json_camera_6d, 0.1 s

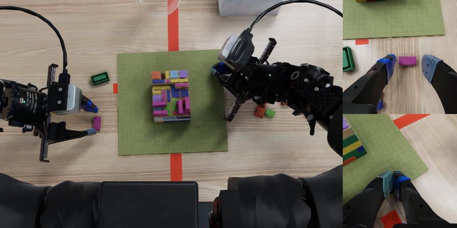R 79 -78 896, -67 -20 72, 51 -83 24, 0. L -136 12 863, 78 20 60, -2 96 -29, 33. Camera 849, -1 -29 -96
{"right": {"position": [0.079, -0.078, 0.896], "rotation": [-0.545, -0.523, -0.656, 0.506, -0.828, 0.240], "gripper": 0.000}, "left": {"position": [-0.136, 0.012, 0.863], "rotation": [0.627, -0.212, -0.749, -0.022, 0.957, -0.290], "gripper": 0.033}}

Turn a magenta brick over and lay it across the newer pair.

{"right": {"position": [0.077, -0.080, 0.895], "rotation": [-0.539, -0.522, -0.661, 0.506, -0.828, 0.241], "gripper": 0.000}, "left": {"position": [-0.137, 0.014, 0.870], "rotation": [0.627, -0.223, -0.746, -0.010, 0.956, -0.294], "gripper": 0.034}}
